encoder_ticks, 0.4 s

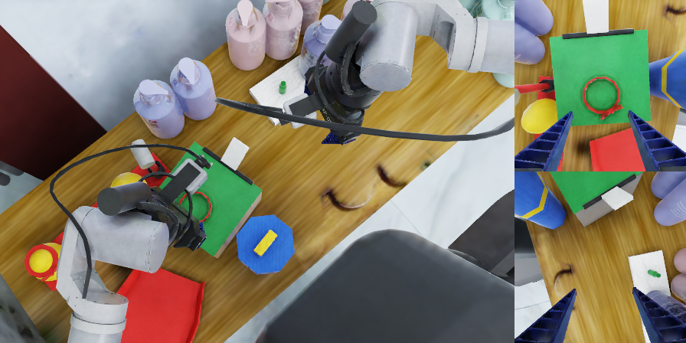R joints -22 -73 30 -113 -78 66 -128, 310 -271 208, 10 33 -94, 96 -29 -1, 75. L joints -42 26 -40 -96 49 84 118, 356 10 177, 6 -35 -93, -99 -14 -1, 74. Camera 173 -1 1135, 15 -14 -98, -68 -73 0
1798,1212,2390,759,1165,2799,589,75,1565,2346,1597,960,2600,3000,3389,74

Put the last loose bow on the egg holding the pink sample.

1798,1212,2390,759,1165,2799,589,76,1570,2295,1563,1072,2570,2923,3429,68
